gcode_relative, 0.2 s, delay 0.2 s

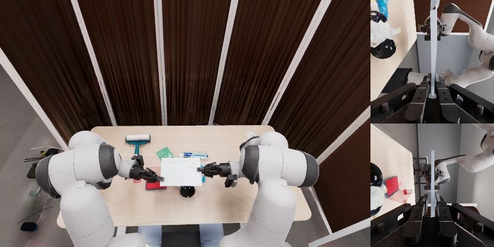R 401 -102 197, -3 100 2, 1 -2 100, 16. L 350 104 201, -31 -95 0, 0 0 100, 7. Camera -105 19 1128, 67 -4 -74, -2 -100 3

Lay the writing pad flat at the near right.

T1 G91 G1 X0.1 Y1.0 Z0.4 A0.1 B-0.1 C0.3 S0.4
T2 G91 G1 X0.0 Y0.0 Z0.0 A0.0 B0.0 C0.0 S4.7
